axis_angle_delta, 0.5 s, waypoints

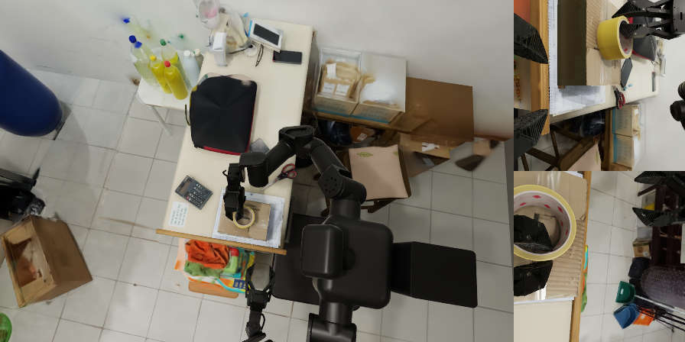R 387 -100 130, -5 57 -82, 100 9 0, 13. L 238 73 106, 0 -88 -47, -100 0 0, 62. Camera 272 34 1415, 4 -27 -96, -99 -16 0

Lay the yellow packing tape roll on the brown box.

right position: 0.0 0.0 0.0; rotation: 0.34 -0.04 0.94 0.1; gripper: 3.0
left position: 0.0 0.0 0.0; rotation: 0.88 -0.09 -0.47 0.1; gripper: 6.2
